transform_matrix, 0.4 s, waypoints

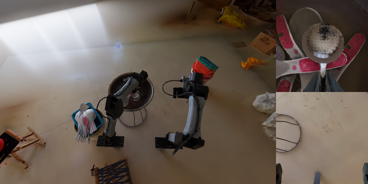R 273 -278 682, 46 0 -89, -1 -100 0, 98. L 394 74 537, 29 30 -91, 81 -58 7, 10. Camera -133 8 1352, 52 2 -85, 3 -100 0
right matrix: 0.890 -0.010 0.455 0.273 -0.009 -1.000 -0.004 -0.278 0.455 -0.001 -0.890 0.682; gripper: 0.098
left matrix: 0.502 0.813 0.294 0.394 0.757 -0.578 0.304 0.074 0.417 0.070 -0.906 0.537; gripper: 0.010

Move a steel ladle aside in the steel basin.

left matrix: 0.402 0.897 0.181 0.338 0.915 -0.387 -0.116 0.015 -0.034 0.212 -0.977 0.599; gripper: 0.000
